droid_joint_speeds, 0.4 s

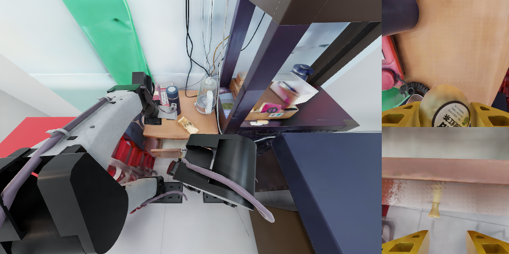R joints 70 107 12 33 33 57, 163 40 295, 64 18 -74, 13 -98 -13, 28. L joints 4 79 59 -47 2 92, 316 165 493, 39 -1 -92, -92 -2 -39, 34. Camera 0 5 914, 52 0 -85, 0 -100 -1

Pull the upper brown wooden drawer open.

[-0.20, -0.87, 0.43, -1.70, -0.27, 0.01, 0.70, 0.00, 0.00, 0.00, 0.00, 0.00, 0.00, 0.66]
